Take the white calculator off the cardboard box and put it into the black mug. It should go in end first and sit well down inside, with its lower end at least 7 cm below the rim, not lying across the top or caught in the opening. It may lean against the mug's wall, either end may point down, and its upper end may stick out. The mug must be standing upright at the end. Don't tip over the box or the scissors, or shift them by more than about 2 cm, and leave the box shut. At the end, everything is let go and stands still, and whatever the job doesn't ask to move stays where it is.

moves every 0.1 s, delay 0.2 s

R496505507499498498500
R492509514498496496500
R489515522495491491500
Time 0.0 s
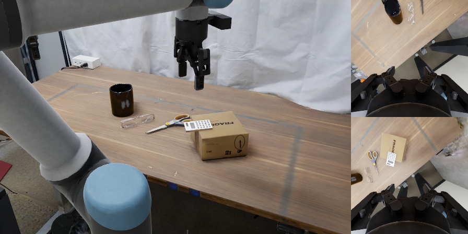C529 R509579440500600501541501409085 L394577491501600501542500409085

R487521527492487486500
R485526531489482481500
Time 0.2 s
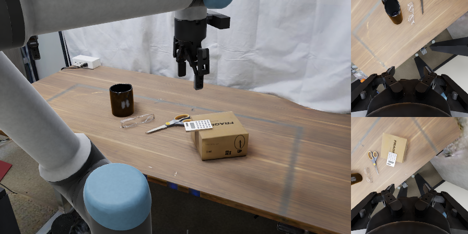C529 R509579441502600501543500409085 L394577491501600501542500409085

R485530534487478477500
R485534535485476475500
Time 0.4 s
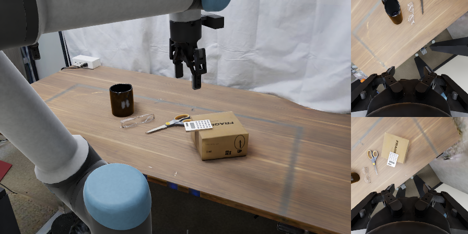C529 R508581444507600498547495412085 L394577491501600501542500409085

R486536536484474473500
R487539536484474472500
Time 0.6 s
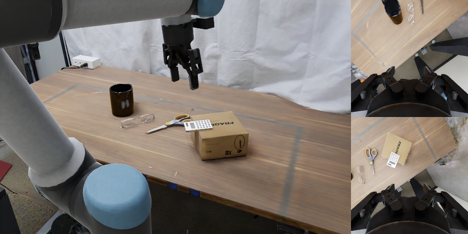C529 R506585448516599494553486417085 L394577491501600501542500409085

R489540535484473472500
R490542534484473472500
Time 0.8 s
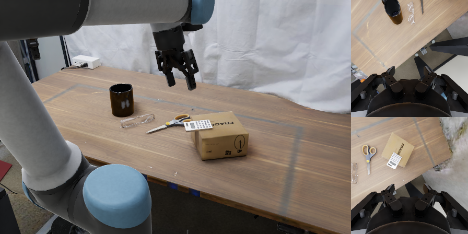C529 R505589453528596490560475424085 L394577491501600501542500409085

R492542533484473472500
R493543531484473472500
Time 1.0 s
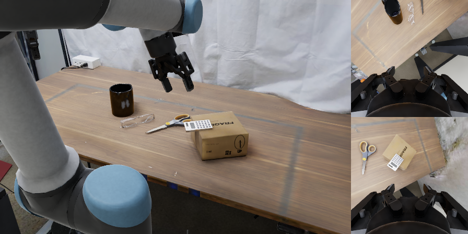C529 R504593457540591488564463433085 L394577491501600501542500409085

R495543530483473472500
R496544528483473472500
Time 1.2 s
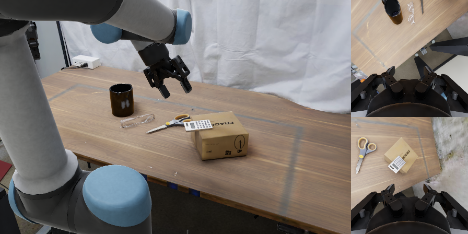C529 R503598461552585487566451443085 L394577491501600501542500409085

R497544526483473472500
R499544523483473471500
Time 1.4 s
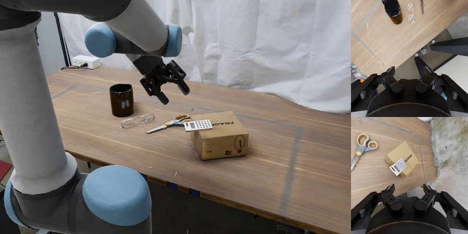C529 R502603465563577488565440454085 L394577491501600501542500409085

R500543520483473471500
R501541516484474472500
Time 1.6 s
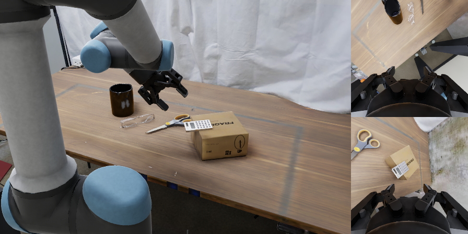C529 R502608469572568491562430465085 L394577491501600501542500409085

R502539513484475473500
R502533509486479477500
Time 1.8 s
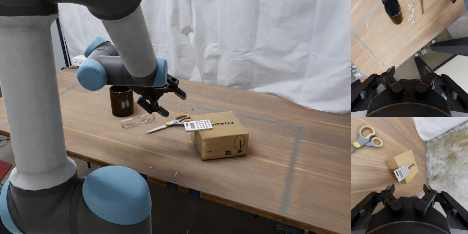C529 R502613472581559495556421477085 L394577491501600501542500409085

R502529505488482480500
R502524502491486485500
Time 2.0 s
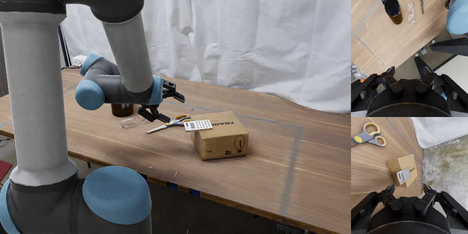C529 R503618474587549501549414488085 L394577491501600501542500409085

R502521500493490489500
R502518499495493492500
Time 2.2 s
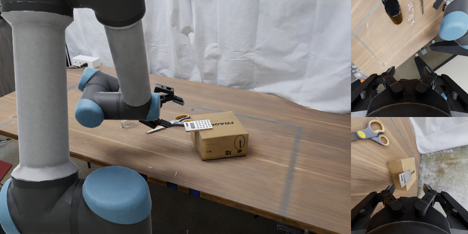C529 R503621476591541506542409496085 L394577491501600501542500409085

R502516498496496495500
R502511498498497497500
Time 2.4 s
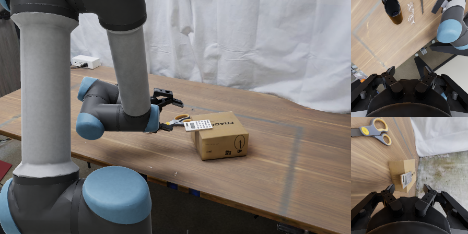C529 R504624476592537509537407501085 L394577491501600501542500409085

R501508498
R500505498
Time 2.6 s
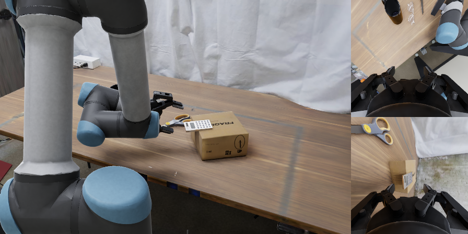C529 R504625476593535511535406503085 L394577491501600501542500409085

R500503498
R500503498
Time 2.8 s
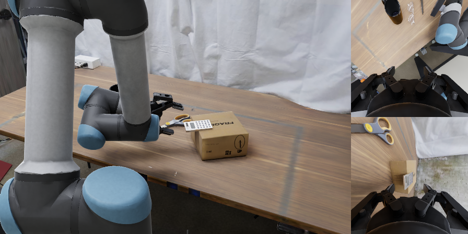C529 R504626476593534512534406503085 L394577491501600501542500409085

R500502498
R500502498
